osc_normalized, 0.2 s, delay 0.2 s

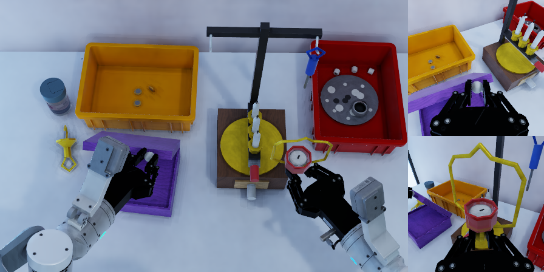R 466 -50 195, 80 59 -12, 60 -80 0, 17. L 486 202 178, 81 -42 -41, -46 -89 0, 17. Camera 97 94 1056, 44 1 -90, 3 -100 0

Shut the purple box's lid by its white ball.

[0.000, 0.000, 0.000, 0.000, 0.000, 0.000, 1.00, -0.074, 0.008, -0.087, 0.000, -0.004, 0.000, 1.00]
